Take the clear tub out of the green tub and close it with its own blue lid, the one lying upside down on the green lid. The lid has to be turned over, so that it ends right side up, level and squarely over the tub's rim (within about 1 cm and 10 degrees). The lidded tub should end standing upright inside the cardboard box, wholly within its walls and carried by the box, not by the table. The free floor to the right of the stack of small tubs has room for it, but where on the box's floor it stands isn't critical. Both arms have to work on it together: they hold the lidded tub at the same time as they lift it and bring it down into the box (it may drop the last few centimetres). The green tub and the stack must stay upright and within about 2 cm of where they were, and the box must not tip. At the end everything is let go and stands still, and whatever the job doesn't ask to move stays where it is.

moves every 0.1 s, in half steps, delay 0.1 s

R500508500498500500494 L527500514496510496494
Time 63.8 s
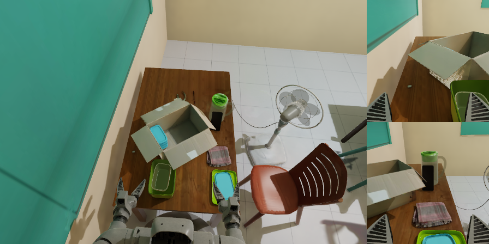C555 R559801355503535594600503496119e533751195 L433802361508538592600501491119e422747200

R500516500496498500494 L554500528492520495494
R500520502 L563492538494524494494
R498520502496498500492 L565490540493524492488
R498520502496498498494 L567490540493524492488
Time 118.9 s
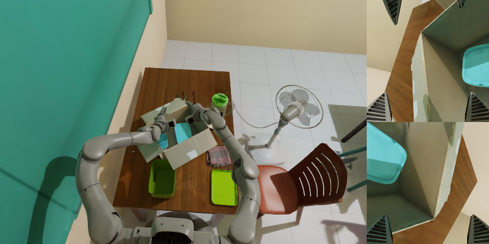C555 R517796477475571566449433553119e566747341 L479799466521561577525573436119e416694350

done
